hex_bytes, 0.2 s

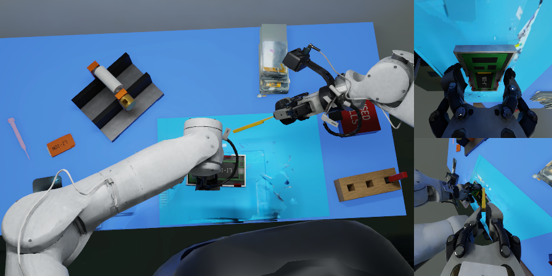R 161 845 275, -77 63 -8, 51 69 52, 8. L 4 980 170, 4 100 -1, 2 1 100, 84. Camera 1005, 0 97 25, 100 0 0

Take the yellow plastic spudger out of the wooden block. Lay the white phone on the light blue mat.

8067FB7FD800800800FFF8057FA85C7F9813803277
